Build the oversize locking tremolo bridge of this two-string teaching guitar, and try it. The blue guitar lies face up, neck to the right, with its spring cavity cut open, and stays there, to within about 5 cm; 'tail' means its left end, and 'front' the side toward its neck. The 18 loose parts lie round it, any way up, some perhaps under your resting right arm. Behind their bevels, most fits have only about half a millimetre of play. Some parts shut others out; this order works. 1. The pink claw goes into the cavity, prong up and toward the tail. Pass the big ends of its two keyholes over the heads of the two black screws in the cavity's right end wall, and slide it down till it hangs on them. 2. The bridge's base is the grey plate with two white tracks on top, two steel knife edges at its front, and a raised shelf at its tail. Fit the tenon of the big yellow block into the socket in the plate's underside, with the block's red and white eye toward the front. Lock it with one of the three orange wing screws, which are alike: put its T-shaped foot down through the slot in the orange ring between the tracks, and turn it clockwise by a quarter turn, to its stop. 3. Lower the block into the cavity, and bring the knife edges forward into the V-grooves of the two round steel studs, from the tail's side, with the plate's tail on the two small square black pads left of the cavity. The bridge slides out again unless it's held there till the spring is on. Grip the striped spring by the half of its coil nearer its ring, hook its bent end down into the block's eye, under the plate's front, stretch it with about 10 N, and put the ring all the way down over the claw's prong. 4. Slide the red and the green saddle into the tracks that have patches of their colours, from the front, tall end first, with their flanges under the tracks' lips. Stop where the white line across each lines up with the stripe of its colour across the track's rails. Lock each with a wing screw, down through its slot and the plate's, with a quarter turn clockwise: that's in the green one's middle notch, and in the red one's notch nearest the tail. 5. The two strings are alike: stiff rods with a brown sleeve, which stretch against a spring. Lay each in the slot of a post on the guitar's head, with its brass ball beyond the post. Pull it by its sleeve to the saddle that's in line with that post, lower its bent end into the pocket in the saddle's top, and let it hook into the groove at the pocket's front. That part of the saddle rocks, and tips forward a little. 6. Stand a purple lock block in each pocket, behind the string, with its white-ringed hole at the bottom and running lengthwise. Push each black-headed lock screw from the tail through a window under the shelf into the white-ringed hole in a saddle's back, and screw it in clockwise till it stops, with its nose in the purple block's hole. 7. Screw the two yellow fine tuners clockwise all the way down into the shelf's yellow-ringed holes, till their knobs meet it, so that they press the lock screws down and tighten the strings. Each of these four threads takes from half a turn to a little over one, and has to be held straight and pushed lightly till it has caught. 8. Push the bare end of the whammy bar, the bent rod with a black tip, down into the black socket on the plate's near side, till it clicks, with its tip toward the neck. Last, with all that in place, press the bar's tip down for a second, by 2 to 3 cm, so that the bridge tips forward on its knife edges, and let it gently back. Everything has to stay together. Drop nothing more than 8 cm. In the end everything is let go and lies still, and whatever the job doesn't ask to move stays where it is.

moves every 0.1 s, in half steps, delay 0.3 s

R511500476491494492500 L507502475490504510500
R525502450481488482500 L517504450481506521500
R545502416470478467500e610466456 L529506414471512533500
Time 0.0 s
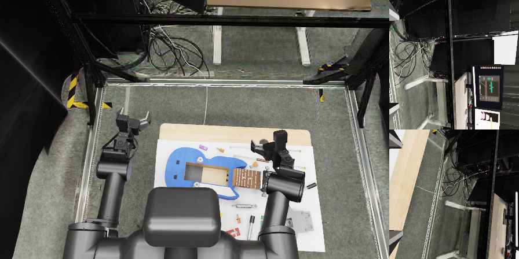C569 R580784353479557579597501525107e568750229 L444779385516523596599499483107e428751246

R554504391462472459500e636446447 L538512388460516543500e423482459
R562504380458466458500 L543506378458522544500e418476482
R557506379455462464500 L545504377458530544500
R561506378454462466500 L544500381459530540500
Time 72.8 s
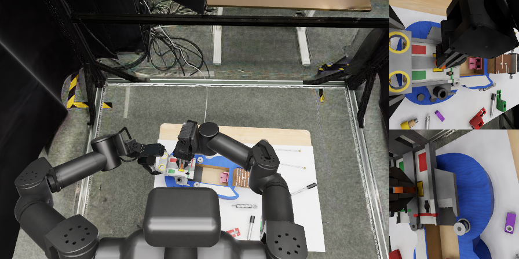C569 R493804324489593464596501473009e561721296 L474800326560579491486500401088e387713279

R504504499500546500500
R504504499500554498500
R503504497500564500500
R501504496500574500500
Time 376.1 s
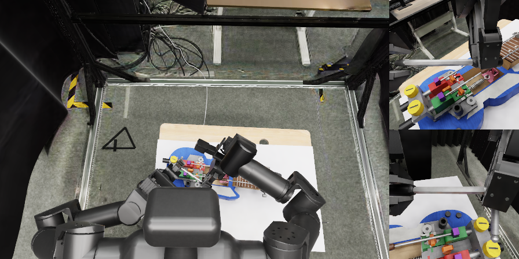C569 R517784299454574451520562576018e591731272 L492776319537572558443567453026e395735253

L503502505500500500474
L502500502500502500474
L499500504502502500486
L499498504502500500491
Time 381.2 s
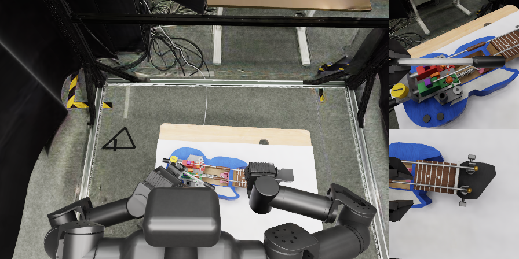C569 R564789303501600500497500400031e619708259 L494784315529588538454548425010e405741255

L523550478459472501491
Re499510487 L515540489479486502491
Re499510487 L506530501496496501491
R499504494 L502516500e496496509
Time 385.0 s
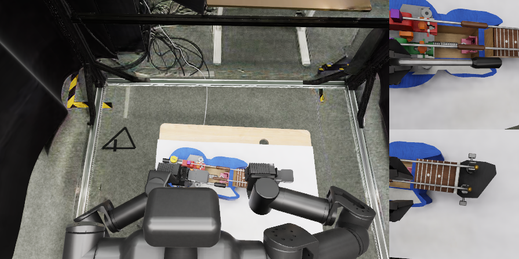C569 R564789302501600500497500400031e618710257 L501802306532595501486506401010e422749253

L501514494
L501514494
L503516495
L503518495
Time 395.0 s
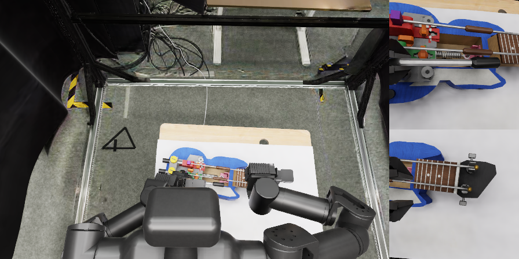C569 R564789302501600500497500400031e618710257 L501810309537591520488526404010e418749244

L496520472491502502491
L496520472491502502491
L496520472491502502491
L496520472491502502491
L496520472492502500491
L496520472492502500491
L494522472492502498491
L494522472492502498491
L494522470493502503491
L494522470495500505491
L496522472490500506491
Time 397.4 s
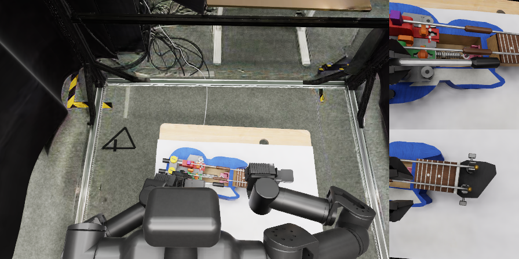C569 R564789302501600500497500400031e618710257 L501810309538590520488527404010e418749244

L494522472491502502512
L496522472491502502508
L496516479493500503500
L496516481495500503500
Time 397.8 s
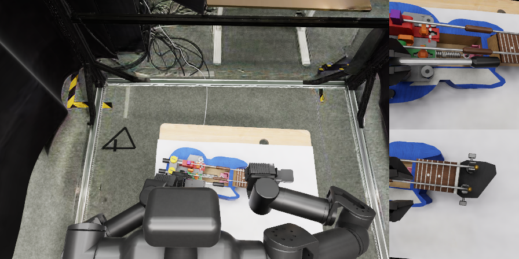C569 R564789302501600500497500400031e618710257 L501810308538590520488526404017e418749244

L496516481495502503500
L496514481493502503500
L496514481493500503500
L496514481493500503500
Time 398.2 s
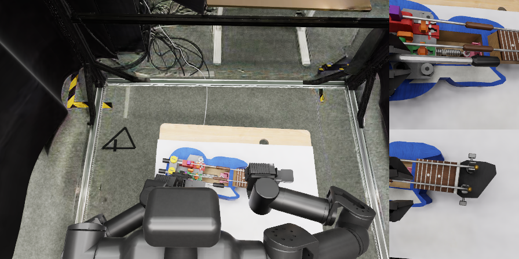C569 R564789302501600500497500400031e618710257 L501811308537591519488526404022e418749243

L496514481494502501500
L496514481
L496514481
L496514481
L496514481
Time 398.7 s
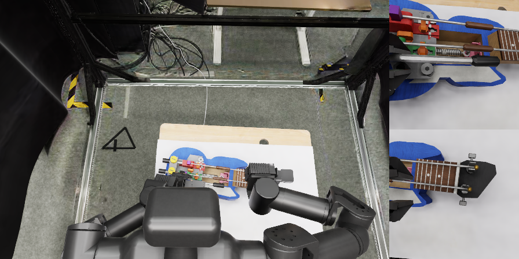C569 R564789302501600500497500400031e618710257 L501811308538591519488525404022e418749243

L496514481
L496514481495500503478
L496514481495500503478
L495516474491502502488
L496518471491502502491
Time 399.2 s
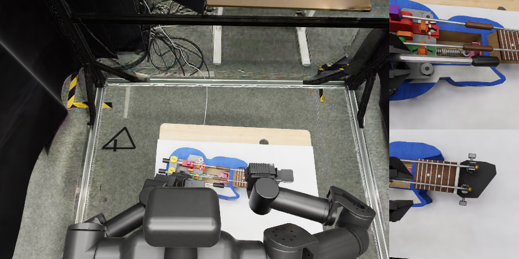C569 R564789302501600500497500400031e618710257 L501810308538590520488527404013e418749243

L496518471491502502491
L496518471491502502491
L496518471491502502491
L496518471491502502491
L496518471491502502491
L496518471491502502491
L496518471491502502491
L496518471491502502491
L496518471491502502491
L496518471491502502491
R486506487505496507500 L497514477493502503491
R473512474510492512500 L498508481
R458520446512484519500 L499506485496500501491
R447526431517480524500 L502502490498500500491
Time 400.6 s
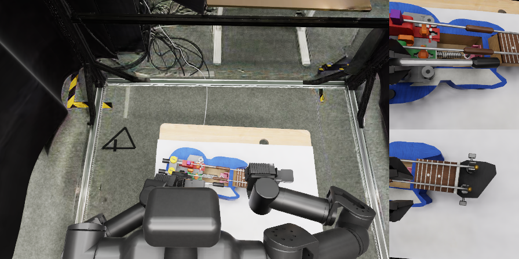C569 R563789302499600503499503400031e619709255 L501810309537590521488527404010e418749243

R445532423515480526500 L504496493
R445532423513480525500e515484438 L503488495500502500491
R448532438513480523500e507494450 L506480493
R446534446512482521500 L506474493
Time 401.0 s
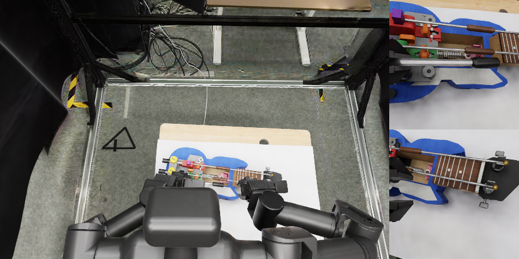C569 R551794292481597515511517402031e622708245 L500810309537591520489526404010e418749244

R448536464513486517500 L504472493
R442536473512486519500 L503472495
R440534485510486519500 L504480493492500498491
R442536492511486515500 L503486497486500499491
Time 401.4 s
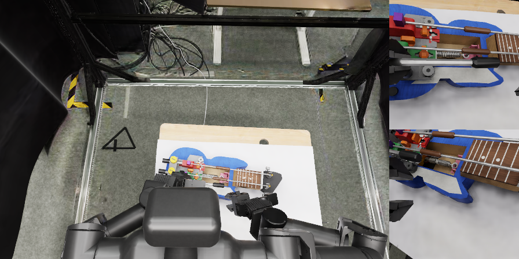C569 R539800284463590523520532407031e623708238 L501806307537591520488526404010e418749244

R439534497513486517500 L504490501480502500491
R439534497511486517500 L503492503474502498491
R442532502513488515500 L503494507473500500491
R440530502513488517500 L503494507475500501491
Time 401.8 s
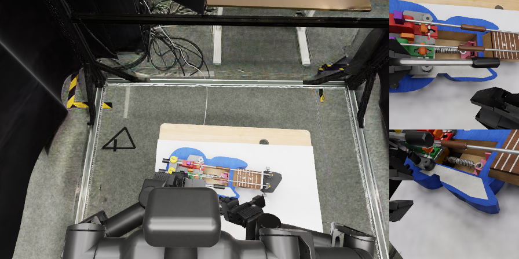C569 R528805282450583526524542412031e620714236 L501803305537592511487517402010e418749246

R453526500510490512500 L505496507486500499491
R469520503509492508500 L502496511
R483510503505496505500 L502498502
R498504502e495506493
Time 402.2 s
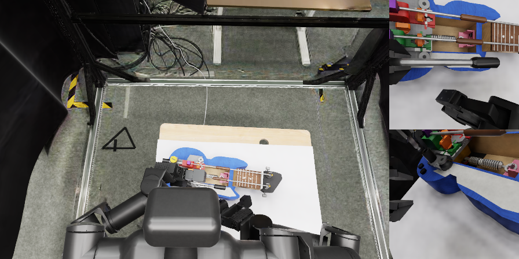C569 R515812281437573528526553419031e614722236 L501803304537592493486498401010e421749252

Re498502491
hold
hold
hold
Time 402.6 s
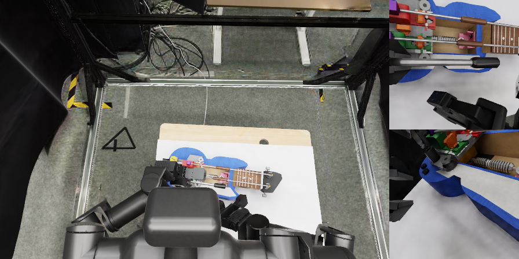C569 R513813282435571528526555421031e612725236 L501803305537592493486498401010e421749253

hold
L501500506502500500491
L500502510504500499491
L501506506
L498510500
L497512495
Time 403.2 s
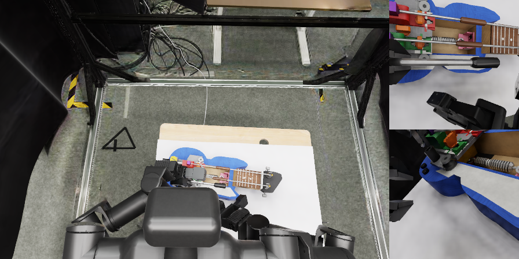C569 R513813282435571528526555421031e612725236 L502803306538592494486500401010e422749253

L498512498
L498512498
L499512496
L499512496
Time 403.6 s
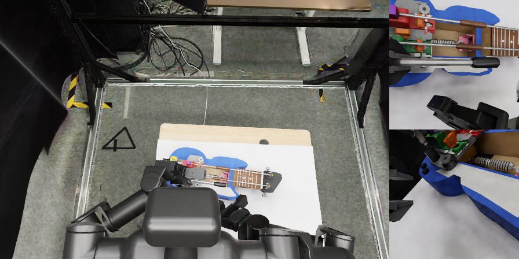C569 R513813282435571528526555421031e612725236 L502804306538592495486500401010e422749253

L499512496
L498508498e496498507
L498504500e496498507
hold
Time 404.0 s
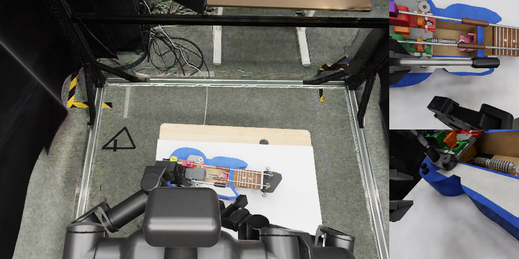C569 R513813282435571528526555421031e612725236 L502806306538592494486500401010e421749252

hold
hold
L498506500
L498512500
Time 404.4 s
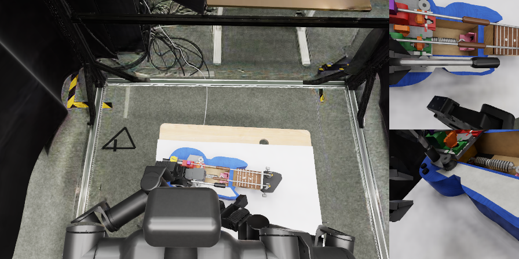C569 R513813282435571528526555421031e612725236 L502806306538592494486500401010e421748253

L498516500
L498516498
L497516497
L497516497
L497514497
L497514497
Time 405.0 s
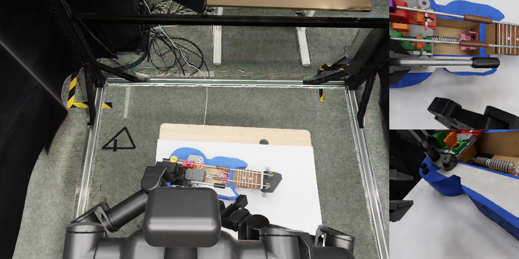C569 R513813282435571528526555421031e612725236 L502809306538592495486500401010e421749252

L497514497
L497514497
L497510497
L497506497
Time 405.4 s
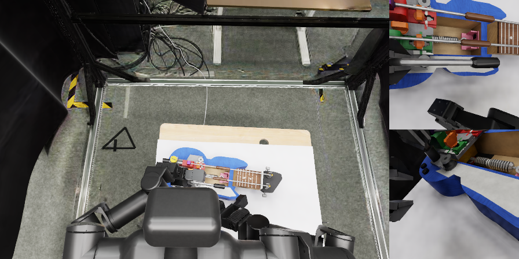C569 R513813282435571528526555421031e612725236 L502810306538592495486500401010e421749252

L497504497
L497506497
L497504497
L497504497
L497504497
L497504497
L498500500
L502498502500502500491
L502498502500502500514
L502498502502500500507
hold
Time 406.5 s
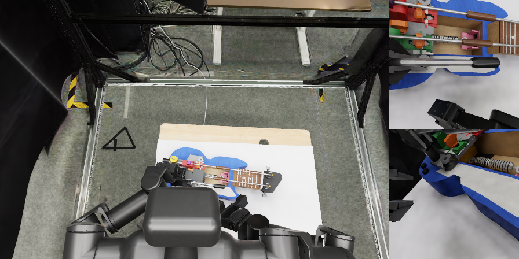C569 R513813282435571528526555421031e612725236 L502811306538592495486500401010e422749252

hold
hold
hold
hold
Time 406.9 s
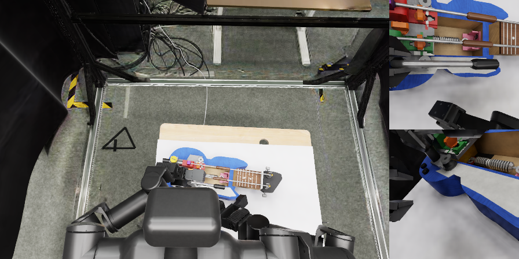C569 R513813282435571528526555421031e612725236 L502811306538592495486501401017e422749252

hold
L500496498
L500492498
L500492498
L498494500
L498496500498500500483
L498498502500500500483
L498500502500500500491
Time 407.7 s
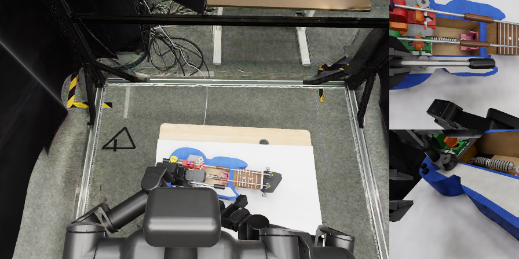C569 R513813282435571528527555421031e612725236 L502810306538592495486501401017e422749252

L498500502500500500491
L498500502500500500491
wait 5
L496502499
L496506499500500498491
L495508497
L493510494498500498491
L493512494
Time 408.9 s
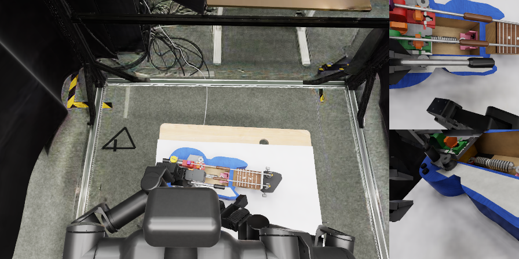C569 R513813282435571528526555421031e612725236 L502810306539592495485501401010e421749252

L493514492502500502491
L493514492499498504491
L493514492497498505491
L493514492
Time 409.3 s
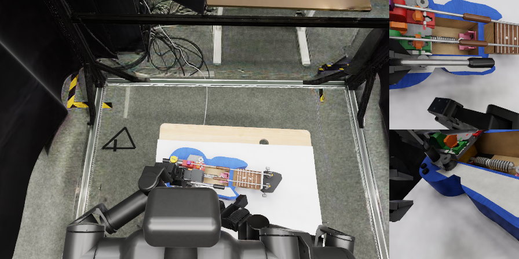C569 R513813282435571528527555421031e612725236 L502810306541591495485502401010e420748251

L493514492
L493514492
L493514492
L493514492
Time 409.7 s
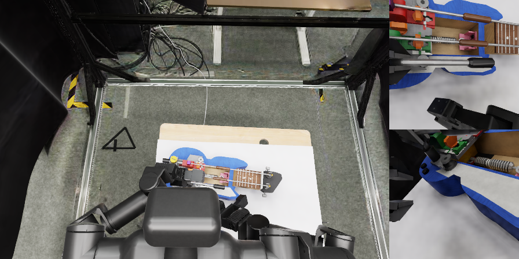C569 R513813282435571528527555421031e612725236 L502810306540591495485502401010e420749251

L493514492
L493514492
L493514492
L493514492
L493514492
L495508495500500502491
L498504498
L500502500
L502498502500500500491
L502498502500500500514
L502500502500500500512
L502500502500500500509
L502500500
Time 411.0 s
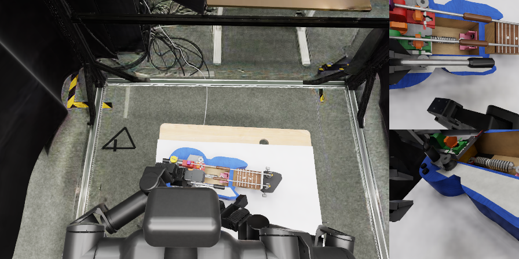C569 R513813282435571528527555421031e612725236 L502810306540592495485501401011e421749251

hold
hold
hold
hold
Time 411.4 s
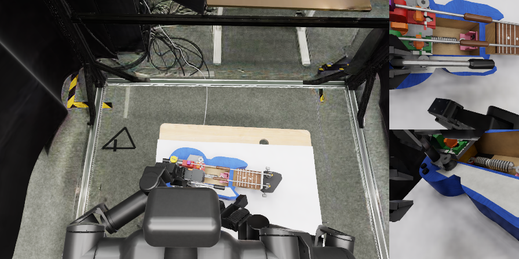C569 R513813282435571528527555421031e612725236 L502810306540592495485501401020e420748251

hold
L494486501
L490472500
L478454506
L470440506
R512484501495504497500 L453432508
R525470499489510494500 L443432508
R544446497484516488500 L428440509
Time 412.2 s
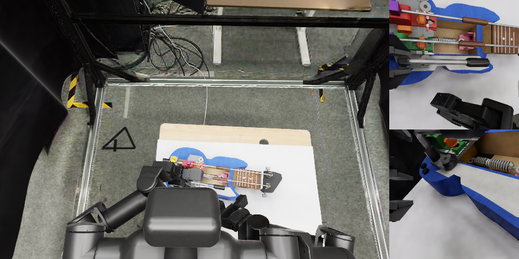C569 R513813282435571528527555421031e613724236 L499801306540591494485501401021e416747252

R557430494479522483500 L423446508
R553430511475526482500 L410470509500496500500
R546436524471528482500 L401490512500494500500
R537446557468534477484 L391504511500492502500
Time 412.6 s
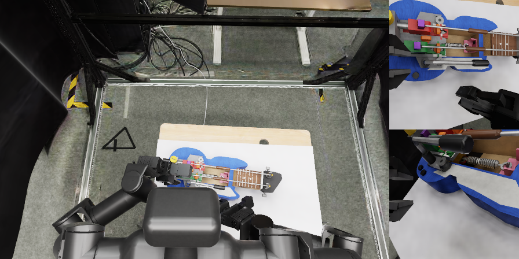C569 R521804281446580526521543412031e616720236 L486788307540591495485501401021e406742251

R527454582465540474484 L389508511500492502500
R505474593470538479484e420582587 L387510511498492500500
R494492595478532481492e417562601 L385512510498490502500
R492522564484520486495 L385512512497490503500
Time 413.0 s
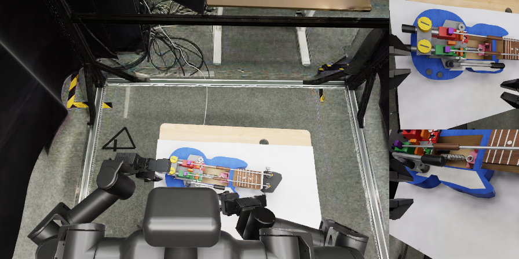C569 R532796287468594511502512401018e613722242 L466786310542591497489502401021e393735245

R492536545493510492500 L388512509498492502500e452448475
R499528516495504497500 L409510507500492502500e463456482
R499508506 L427510505499494504500
L465506499
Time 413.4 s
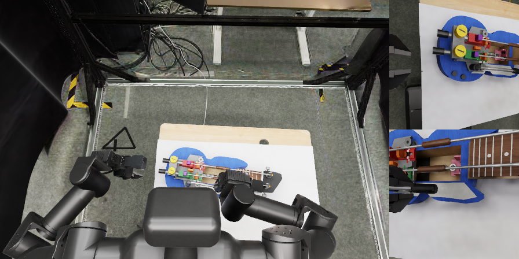C569 R531798300478597504487501401010e601732255 L447788313543590498494501400021e385728240

Re495506493 L486504497
Re495506493 L499502496
hold
hold
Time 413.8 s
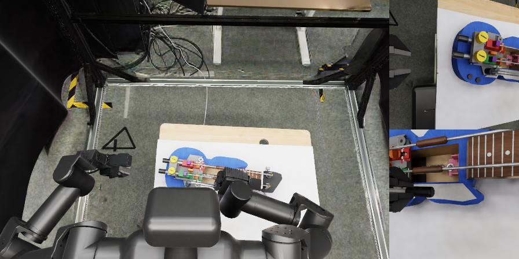C569 R531800302479598503486500401010e599733256 L436789314542591500497501400021e380723237

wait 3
R498506498500502500500
R499512496500506500500
R503514495
R506514493500504502500
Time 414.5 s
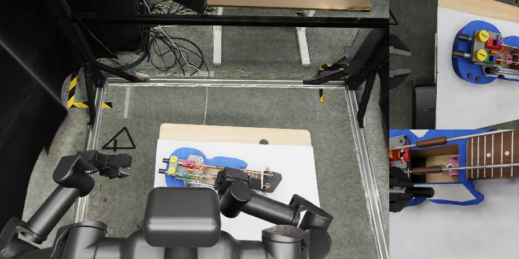C569 R531800301479598503486500401010e599734255 L436789314542591499497501400021e380722237

R509514496501502504500
R512516492499500506500
R512518490499500506500e506504460
R512518490499500506500e504504460
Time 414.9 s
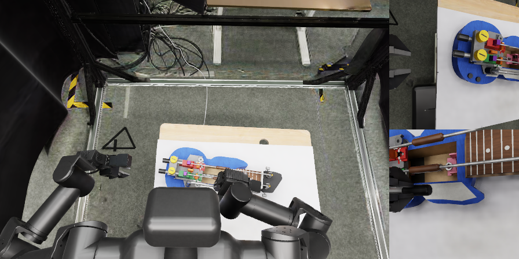C569 R531802301477597505483501401010e599735251 L436789314542591499497501400021e380722237

R509516488
R508514490497502503500
R510516490497500505500
R508514490
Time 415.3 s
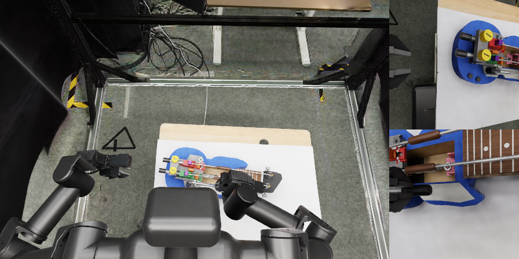C569 R533805301473596505484500401010e600735245 L436789314542591499497501400021e380722237

R506510489
R506508491
R506508493
R504508493
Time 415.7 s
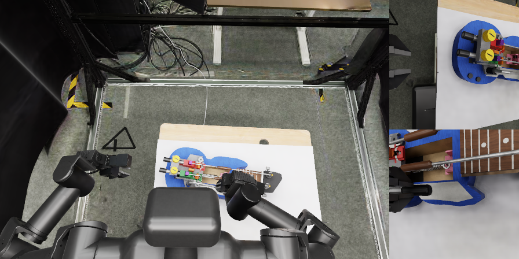C569 R533806301470595505484500401010e601735243 L436789314542591499497501400021e380722237

R504506493
R504506493
R504506493
R504506493
R504506493
R504506493
R504506493
R504506493
R504506493
R504506493
R504506493
R504506493
R504506493
R504506493
R504506493
R504506493
R504506493
R501502494498502498500
R499498494499502496500
R497494497497500493500
R497494497497500493500
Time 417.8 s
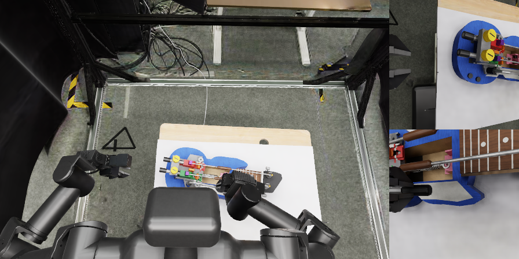C569 R533806300470595505483500401010e601735243 L436789314542591499497501400021e380722237

R496492501499500494500
R494492499
R494492501499500494500
R494492501499500494500
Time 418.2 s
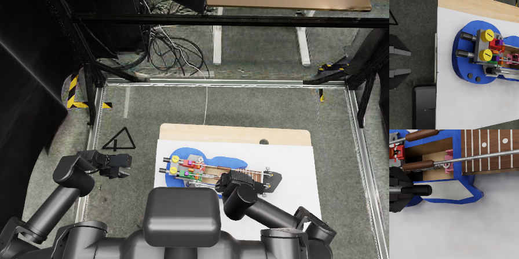C569 R533804300474597504483499401010e599736246 L436789314542591499497501400021e380722237

R494490501499498496500
R494488501499498496500
R500478500e494502509
R506468501e501498506
